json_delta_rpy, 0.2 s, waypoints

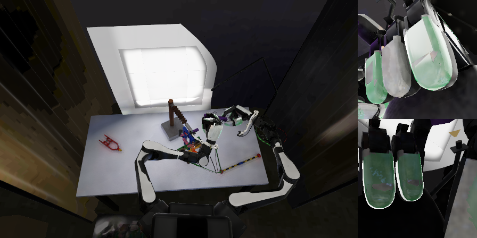R 480 -200 319, -19 94 28, -97 -23 12, 32, tips 44 106 74, 49 47 79, 24 79 11, 36 79 -5, 51 78 -21. L 461 -86 380, 98 7 -18, 19 -44 87, 16, tips 21 -97 66, 22 -52 69, 16 -78 7, 32 -76 -5, 50 -74 -17. Camera -192 45 1306, 56 2 -83, 3 -100 0

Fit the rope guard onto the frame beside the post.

{"right": {"position": {"x": 1.1, "y": -0.7, "z": 2.1}, "rotation": {"roll": 0.0, "pitch": -0.3, "yaw": -0.5}, "grip": 0.27, "thumb": {"thumb_x": 0.1, "thumb_y": -1.1, "thumb_z": -0.3}, "index": {"index_x": 0.0, "index_y": 1.0, "index_z": -0.3}}, "left": {"rotation": {"roll": -0.1, "pitch": 0.0, "yaw": 0.0}, "grip": 0.00, "thumb": {"thumb_x": 0.0, "thumb_y": -0.8, "thumb_z": 0.2}, "index": {"index_x": 0.0, "index_y": 0.4, "index_z": 0.1}}}
